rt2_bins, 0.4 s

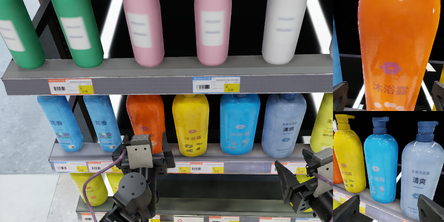R 186 -169 433, 89 45 0, 45 -89 0, 60. L 290 156 369, 99 6 9, 6 -100 7, 88. Camera -246 5 1077, 66 11 -74, 7 -99 -8

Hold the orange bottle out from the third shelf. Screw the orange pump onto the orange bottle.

0 128 128 128 128 128 128 84 91 124 131 126 126 120 0
